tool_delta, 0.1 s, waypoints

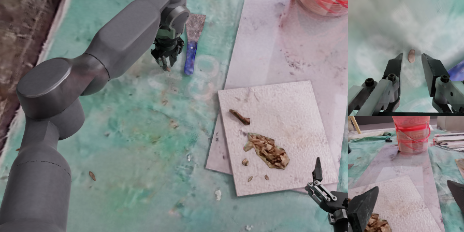R 359 834 228, 14 26 95, 99 0 -15, 88. L -18 1014 565, 0 100 1, 79 0 61, 25. Camera 1028, 0 93 37, 100 0 0

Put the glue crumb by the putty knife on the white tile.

L500498505500500500499
